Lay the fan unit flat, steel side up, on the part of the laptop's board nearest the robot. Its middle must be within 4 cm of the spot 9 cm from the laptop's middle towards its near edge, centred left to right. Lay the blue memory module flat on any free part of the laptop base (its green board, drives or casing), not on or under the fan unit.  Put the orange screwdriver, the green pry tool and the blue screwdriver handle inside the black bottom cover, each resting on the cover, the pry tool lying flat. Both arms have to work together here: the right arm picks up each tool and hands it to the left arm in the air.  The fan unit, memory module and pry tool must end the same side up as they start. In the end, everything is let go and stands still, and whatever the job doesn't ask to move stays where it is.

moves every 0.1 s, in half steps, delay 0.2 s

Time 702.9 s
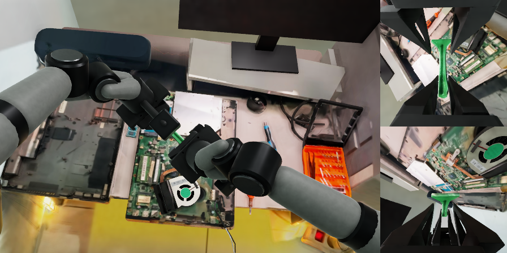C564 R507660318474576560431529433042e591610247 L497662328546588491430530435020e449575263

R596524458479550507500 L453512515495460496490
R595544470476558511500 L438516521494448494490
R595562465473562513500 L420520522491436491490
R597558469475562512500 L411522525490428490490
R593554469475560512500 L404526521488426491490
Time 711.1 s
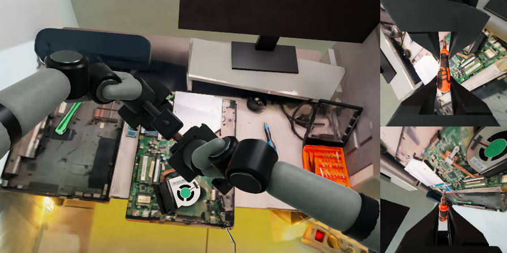C564 R506663320474576559432529433019e589605251 L498661328547588492432531433025e447574262

L502504499500500500488
hold
L502504499
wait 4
R498500501500500500525
R500500500500500500525
R500500500500500500519
L499496503
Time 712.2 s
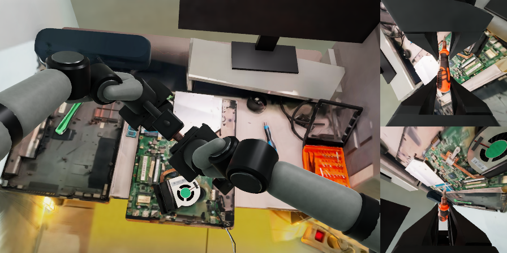C564 R506663320475576560432529433031e590605250 L498661327548588492432531433025e447575262

L499496503
L499496503
hold
R507478480
R515454462
R562468468490512503500 L495500503499490498490
R608498488481526504500e557442459 L489504504498482497490
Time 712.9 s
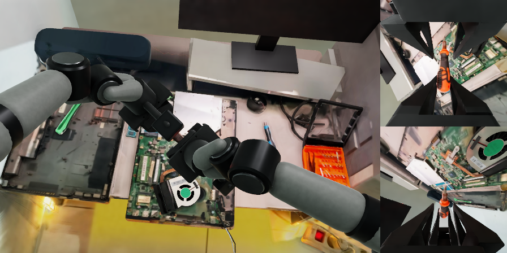C564 R506659318474576560431529433042e591603249 L498661327548588492432531433025e447575262

R641534511479538503500e552452457 L476510506496468493490
R640552516475540505500 L463514512495454491490
R640558525474542507500 L450516514491442489490
R634560519473540508500 L447518516490436487490
R632558518473538508500 L444520515489432485490
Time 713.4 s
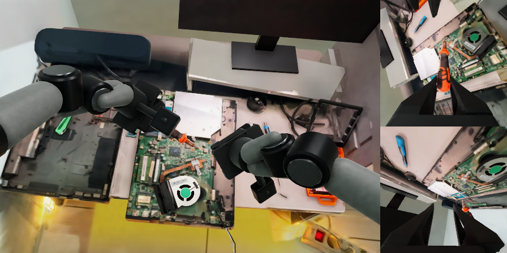C564 R532661319484583553415516450042e602594242 L494664330552585503454531417025e442574260

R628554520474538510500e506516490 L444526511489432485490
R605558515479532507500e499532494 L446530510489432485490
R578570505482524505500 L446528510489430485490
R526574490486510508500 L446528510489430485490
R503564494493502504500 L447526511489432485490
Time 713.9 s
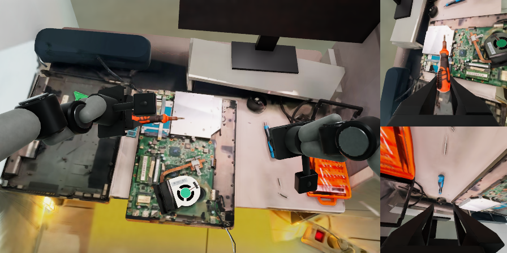C564 R565674326494591540402503479042e604595239 L481668335553580529513526404025e432575255

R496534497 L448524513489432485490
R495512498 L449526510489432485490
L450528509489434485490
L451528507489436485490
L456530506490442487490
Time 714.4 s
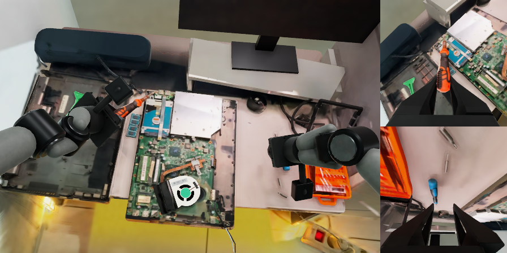C564 R566685324493593536402500482042e602601240 L468674339537577551569514429025e428580252

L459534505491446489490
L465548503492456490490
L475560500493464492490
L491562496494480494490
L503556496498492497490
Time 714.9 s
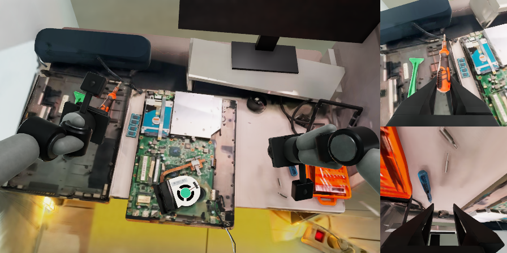C564 R566685324493593536402500481042e602601240 L458681342518578560595503468025e428588252

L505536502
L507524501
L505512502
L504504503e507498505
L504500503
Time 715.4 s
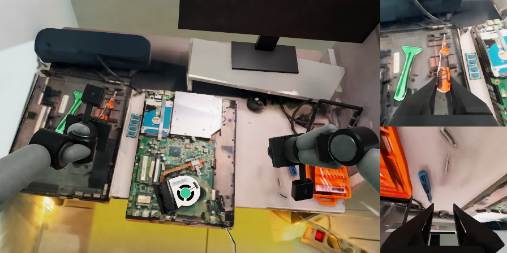C564 R566685324493593536402500481042e602601240 L456691341515579559597501474025e431595254

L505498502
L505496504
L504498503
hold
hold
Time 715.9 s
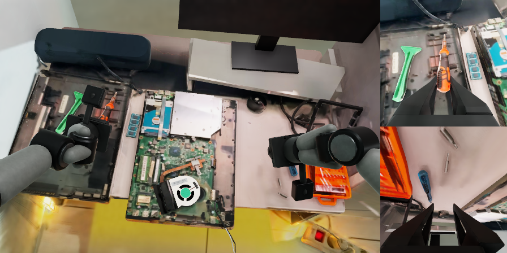C564 R566685324493593536402500481042e602601240 L457692341515579560597502474025e432595254

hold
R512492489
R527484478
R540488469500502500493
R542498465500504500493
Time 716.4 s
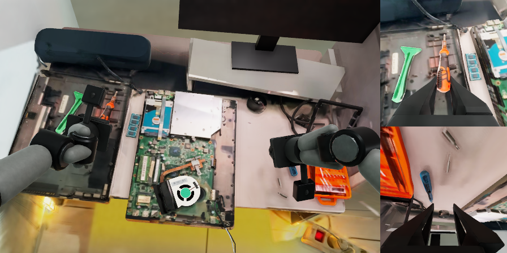C564 R568684324493593536402500481042e603600239 L457692342515579560597501474025e432595254

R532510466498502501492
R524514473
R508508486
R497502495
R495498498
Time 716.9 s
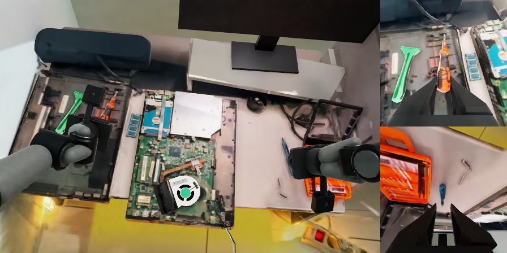C564 R577684317494593536401500483031e607594234 L457692342515579560597501474025e432595254

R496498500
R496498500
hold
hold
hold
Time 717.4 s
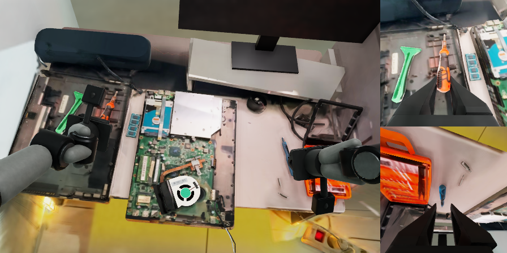C564 R577684317494593536401500483031e607594233 L457692342515579560597501474025e432595254

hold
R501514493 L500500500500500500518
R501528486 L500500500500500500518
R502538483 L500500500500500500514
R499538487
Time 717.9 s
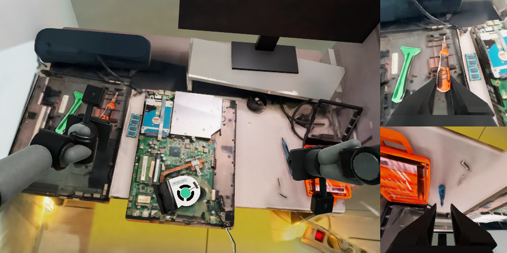C564 R576685317493593537401500483031e607594233 L457692342515578560597501474034e432595254

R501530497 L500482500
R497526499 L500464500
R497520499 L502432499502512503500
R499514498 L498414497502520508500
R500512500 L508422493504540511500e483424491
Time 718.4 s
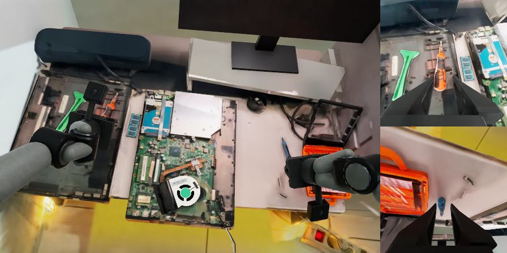C564 R577692315494593536402500483031e607598233 L459687342518578560596500472041e431592254

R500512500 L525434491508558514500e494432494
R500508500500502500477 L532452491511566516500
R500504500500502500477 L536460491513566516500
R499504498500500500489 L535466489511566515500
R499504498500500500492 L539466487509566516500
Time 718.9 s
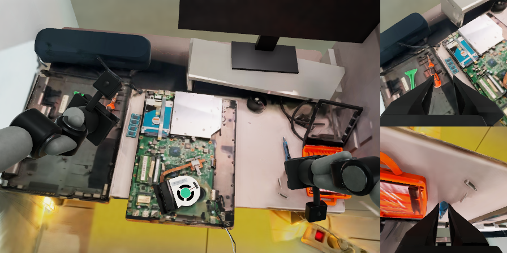C564 R576694315494593536401500483017e606599233 L466672339535577552574511434041e428577252

R499480498500500500492 L541464491511566515500
R499456498500500500492 L541466491511568515500
R496418500 L538470490511568515500
R497390506503498498490 L537472488511566515500
R450402514512484493490e512462493 L540472489511566515500
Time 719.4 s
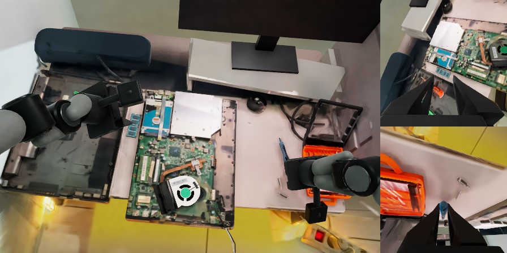C564 R575689313492593535401498483016e607597232 L477664335553579531521523405041e431571253

R409430514517472490490e500504500 L542472488511568515500
R365466504518466495490 L542472488511566515500
R359486498517464493490 L543468490511564515500
R359480510521464493490 L539474492510556513500
R356472516522464495490 L533478493508548510500
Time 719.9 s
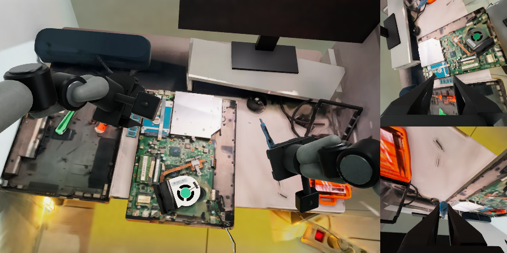C564 R556671316490589545406507465016e608593233 L486657331554584505461530413041e438569257

R359466519524466494490e448572538 L522486495507536508500
R358466517524466494490e442560544 L517490497504528507500
R370472513520468495490 L507498496503516505500
R388474512516472496490 L505500502
R426476519514482497490 L498504501
